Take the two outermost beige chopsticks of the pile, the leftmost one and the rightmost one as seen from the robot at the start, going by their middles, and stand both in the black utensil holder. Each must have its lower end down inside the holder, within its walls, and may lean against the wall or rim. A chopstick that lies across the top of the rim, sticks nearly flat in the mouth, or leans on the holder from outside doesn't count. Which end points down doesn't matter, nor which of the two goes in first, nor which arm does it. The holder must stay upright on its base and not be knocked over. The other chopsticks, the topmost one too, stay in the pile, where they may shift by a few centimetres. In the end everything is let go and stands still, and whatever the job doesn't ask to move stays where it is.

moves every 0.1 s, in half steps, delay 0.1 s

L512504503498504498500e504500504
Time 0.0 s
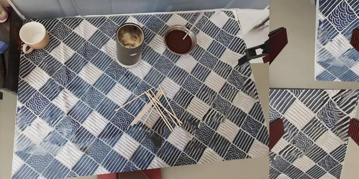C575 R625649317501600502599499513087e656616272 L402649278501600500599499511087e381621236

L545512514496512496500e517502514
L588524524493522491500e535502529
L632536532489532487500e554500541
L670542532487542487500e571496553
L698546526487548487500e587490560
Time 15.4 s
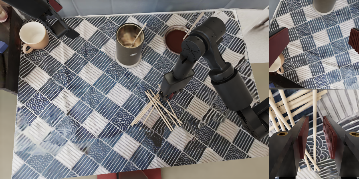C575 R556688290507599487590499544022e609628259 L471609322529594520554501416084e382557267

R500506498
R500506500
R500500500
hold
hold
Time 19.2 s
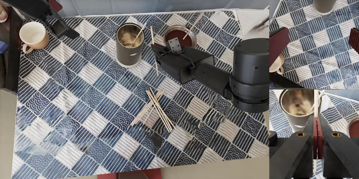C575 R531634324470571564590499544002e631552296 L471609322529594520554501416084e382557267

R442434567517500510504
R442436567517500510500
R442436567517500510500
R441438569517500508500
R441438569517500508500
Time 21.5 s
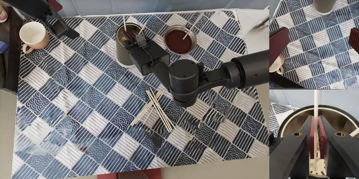C575 R510651344462551577590500544010e616573294 L471609321529594520554501416084e382557267

hold
hold
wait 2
R516472479494500497500
R530442457490500495500
R545424450483500492500
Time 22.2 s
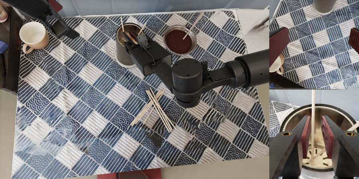C575 R513646340463555575590500545017e619567295 L471609321529594520554501416084e382557267

R555424447477500490500
R563422450475502490540
R567426450473500487540
R571430450473500487540
R573430452475502490539
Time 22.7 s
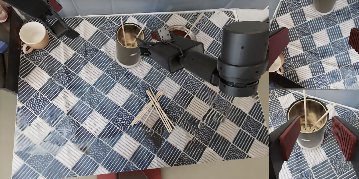C575 R527631327469573561589499545052e629550296 L471609321529594520554501416084e382557267

R543456474484502495527e533450489
R512482495496502500516e511474495
hold
hold
hold
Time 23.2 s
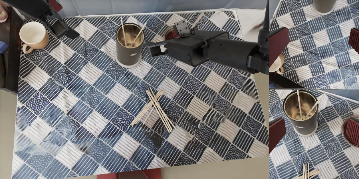C575 R535623323473579555590500544084e636541294 L471609321529594520554501416084e382557267

hold
hold
hold
hold
hold
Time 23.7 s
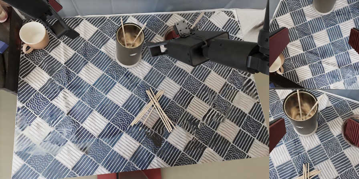C575 R535623323473579555590500544084e636541294 L471609321529594520554501416084e382557267

hold
hold
hold
hold
hold
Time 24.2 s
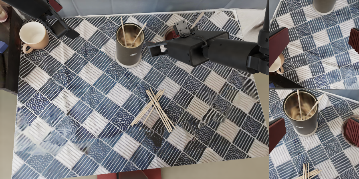C575 R535623323473579555590500544084e636541294 L471609321529594520554501416084e382557267

done
